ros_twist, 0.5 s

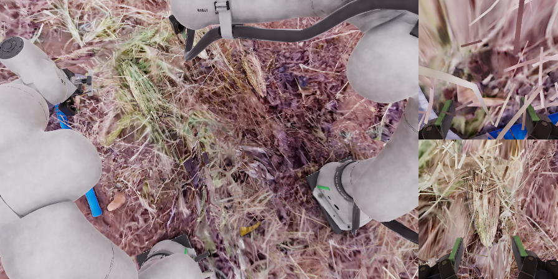R 636 -65 164, 0 0 -100, 16 -99 0, 73. L 642 398 12, -2 1 -100, -95 30 2, 91. Camera 143 103 933, 18 -8 -98, -41 -91 0

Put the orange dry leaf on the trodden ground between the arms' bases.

right_twist: {linear: {x: 0.000, y: 0.000, z: -0.001}, angular: {x: 0.00, y: 0.00, z: 0.00}}
right_gripper: {position: 0.072}
left_twist: {linear: {x: 0.000, y: 0.002, z: -0.011}, angular: {x: 0.00, y: 0.00, z: 0.00}}
left_gripper: {position: 0.091}
